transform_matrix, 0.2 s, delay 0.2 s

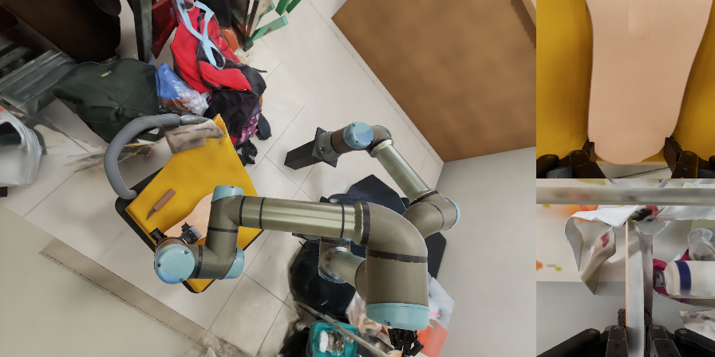R -358 621 593, 18 98 1, 0 1 -100, 17. L 572 433 411, 0 -1 -100, -84 54 0, 69. Camera 643 351 1244, -37 -27 -89, -86 -26 44
right matrix: 0.984 0.001 0.179 -0.358 -0.179 0.006 0.984 0.621 0.000 -1.000 0.006 0.593; gripper: 0.017
left matrix: -0.543 -0.840 0.002 0.572 -0.840 0.543 -0.005 0.433 0.003 -0.005 -1.000 0.411; gripper: 0.069

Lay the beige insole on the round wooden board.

right matrix: 0.984 0.002 0.177 -0.366 -0.177 0.004 0.984 0.608 0.001 -1.000 0.004 0.614; gripper: 0.000
left matrix: -0.544 -0.839 0.002 0.572 -0.839 0.544 -0.005 0.433 0.003 -0.005 -1.000 0.437; gripper: 0.029
